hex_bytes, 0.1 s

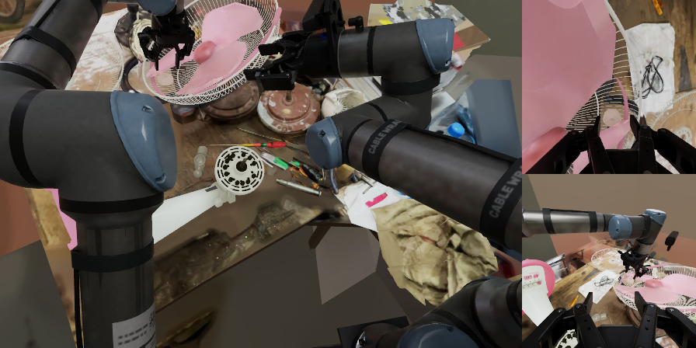R 16 406 488, -85 42 32, 35 0 94, 73. L -220 608 699, -18 98 -6, -90 -19 -38, 54. Camera 746, 6 86 51, 100 -7 0

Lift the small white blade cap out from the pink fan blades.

8008008008008008002C2800800800800800800622
